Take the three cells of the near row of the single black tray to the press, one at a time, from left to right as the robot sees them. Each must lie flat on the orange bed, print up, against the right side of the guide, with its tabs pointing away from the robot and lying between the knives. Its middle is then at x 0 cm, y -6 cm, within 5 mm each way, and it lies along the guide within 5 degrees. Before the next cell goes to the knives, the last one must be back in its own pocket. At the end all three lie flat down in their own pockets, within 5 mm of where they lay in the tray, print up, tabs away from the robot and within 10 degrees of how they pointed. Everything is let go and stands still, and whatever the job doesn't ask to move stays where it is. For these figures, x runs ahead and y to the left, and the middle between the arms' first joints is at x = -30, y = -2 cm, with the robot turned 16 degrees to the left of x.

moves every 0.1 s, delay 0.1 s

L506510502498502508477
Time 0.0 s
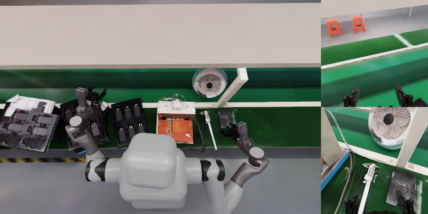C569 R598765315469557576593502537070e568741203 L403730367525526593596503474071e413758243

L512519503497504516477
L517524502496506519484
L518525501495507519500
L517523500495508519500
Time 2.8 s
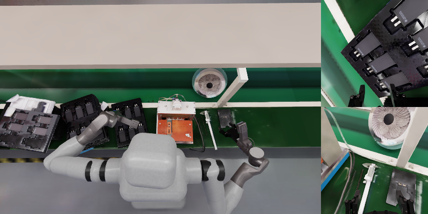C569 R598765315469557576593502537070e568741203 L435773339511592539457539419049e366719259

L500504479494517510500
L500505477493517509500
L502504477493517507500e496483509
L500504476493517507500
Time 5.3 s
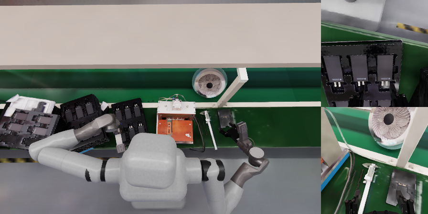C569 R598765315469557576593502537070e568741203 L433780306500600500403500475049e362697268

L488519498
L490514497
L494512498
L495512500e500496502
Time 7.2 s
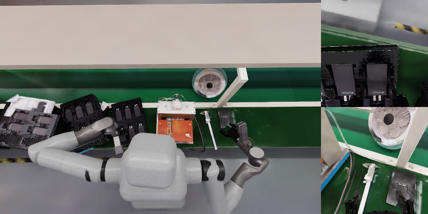C569 R598765315469557576593502537070e568741203 L428793306500600500403500475049e362697267

L501506499
L500506500
L500506499
L500505500
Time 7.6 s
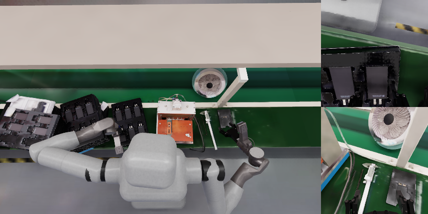C569 R598765315469557576593502537070e568741203 L428795306500600500403500476049e362698268

L500504499
L500504500
L500504500
L500503500e501496505
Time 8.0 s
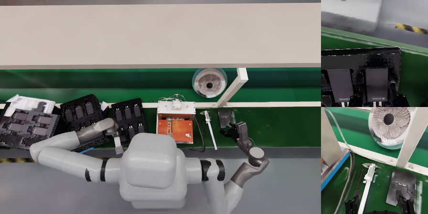C569 R598765315469557576593502537070e568741203 L428797306500600500403500476049e362698268

L500502500e501496505
L500501501
hold
hold
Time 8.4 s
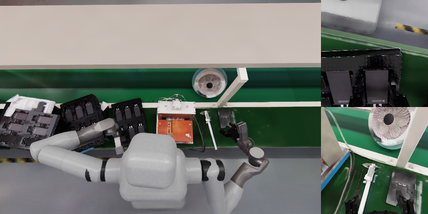C569 R598765315469557576593502537070e568741203 L428798306500600500403500476049e362698269

L500501501
hold
L500500500
hold
L500499500
L500498499
L499498499
L499498499
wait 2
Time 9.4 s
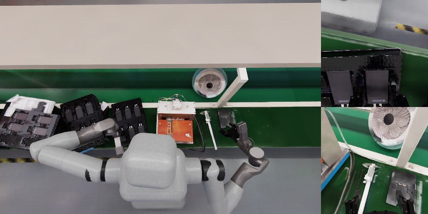C569 R598765315469557576593502537070e568741203 L428797305500600500403500476048e362697269

hold
L499499500500500500486
L500499500500500500486
L500500500500500500490
L500500500500500500492
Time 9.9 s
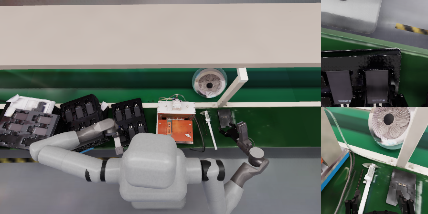C569 R598765315469557576593502537070e568741203 L427797305500600500403500476042e362697269

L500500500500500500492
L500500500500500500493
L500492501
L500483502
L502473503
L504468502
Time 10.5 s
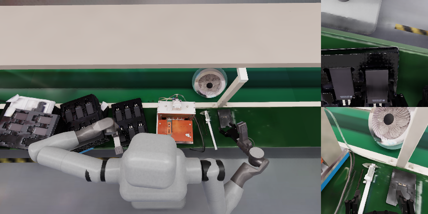C569 R598765315469557576593502537070e568741203 L428793305500600499403499476042e362696268

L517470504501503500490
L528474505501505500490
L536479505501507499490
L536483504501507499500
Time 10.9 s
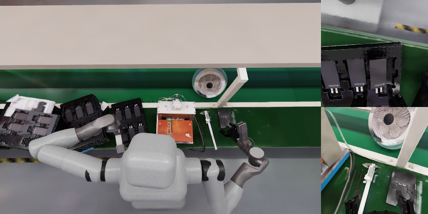C569 R598765315469557576593502537070e568741203 L435782306499600499402499479034e364695273

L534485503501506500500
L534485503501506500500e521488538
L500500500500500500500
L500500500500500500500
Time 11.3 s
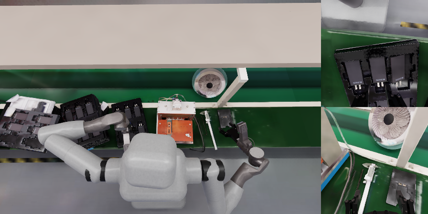C569 R598765315469557576593502537070e568741203 L447777307500600500401500486032e369694285

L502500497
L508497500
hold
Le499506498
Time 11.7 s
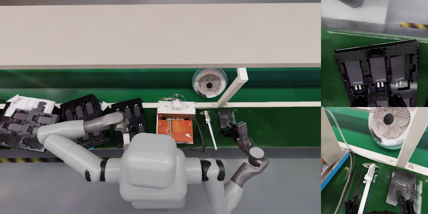C569 R598765315469557576593502537070e568741203 L447777306500600499401500486032e369693285

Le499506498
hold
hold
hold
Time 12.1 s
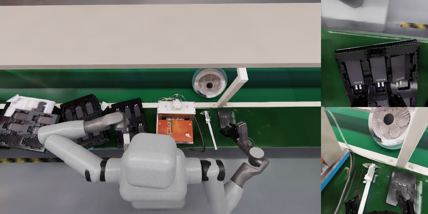C569 R598765315469557576593502537070e568741203 L447777306500600499401500486032e369694285

hold
L492505500500499500525
L485510501500497500525
L477516499500495500517
L475518499500495501500e489493481
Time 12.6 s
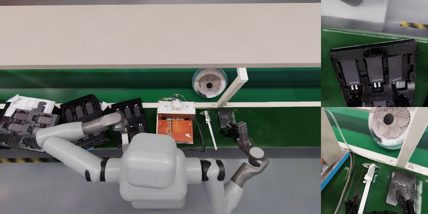C569 R598765315469557576593502537070e568741203 L443779307500600500401500484054e367694281

L480514498499496501500e493491488
L483511501500497501500
L485511501500497500500
L487511499500497500500
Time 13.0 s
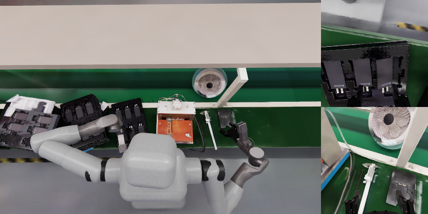C569 R598765315469557576593502537070e568741203 L436784307500600500402500479055e364692276

L489510499500497500500
L492507499
L494507499e500496500
L496507499e501495503
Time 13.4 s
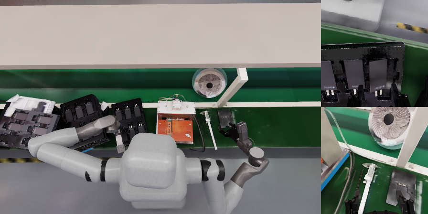C569 R598765315469557576593502537070e568741203 L432788307500600500403500476055e363693272

L496507500
L497507501
L498506500
L499504499
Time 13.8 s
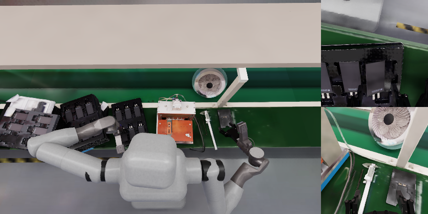C569 R598765315469557576593502537070e568741203 L430790307500600500403500476055e363691273

L500502499
hold
hold
L501504499
L501506500
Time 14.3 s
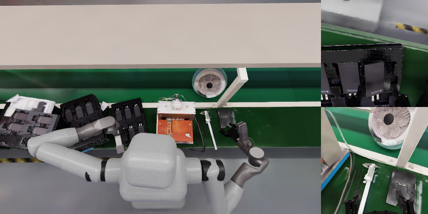C569 R598765315469557576593502537070e568741203 L430791307500600500403500476055e363692273

L501505499
L500506500
L500507500
L500505500
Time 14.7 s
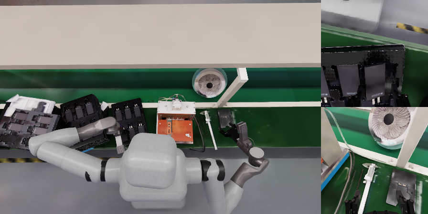C569 R598765315469557576593502537070e568741203 L430793307500600500403500476055e363692274

L500505499
L500506500
L500506499e503497506
L500505500e502496506
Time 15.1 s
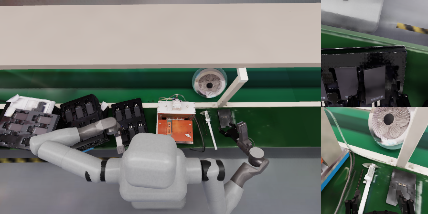C569 R598765315469557576593502537070e568741203 L430796306500600500403500476055e364693274

L497502500500500501495
L495502500500500500495
L495501500500500500492
L494501500500499500495
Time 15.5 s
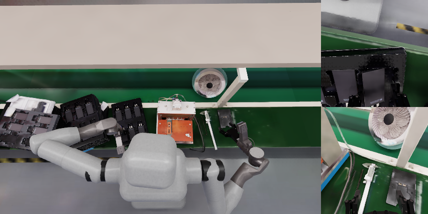C569 R598765315469557576593502537070e568741203 L430797306500600500403500476051e364692275

L495501500500499500494
L495501499
L496500500
hold
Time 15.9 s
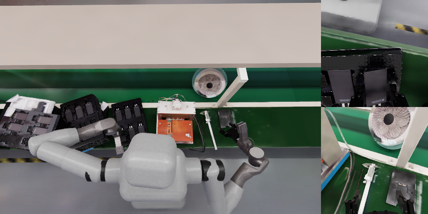C569 R598765315469557576593502537070e568741203 L428797306500600500403500476045e363692273

L500500501
L501501501
hold
hold
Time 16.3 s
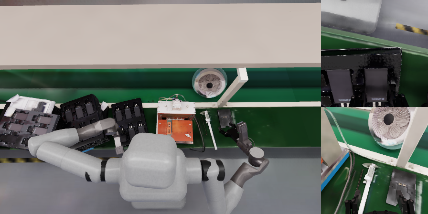C569 R598765315469557576593502537070e568741203 L428797306500600500403500475045e363692273

hold
hold
L500500500500500500489
L500500500500500500489
L500500500500500500492
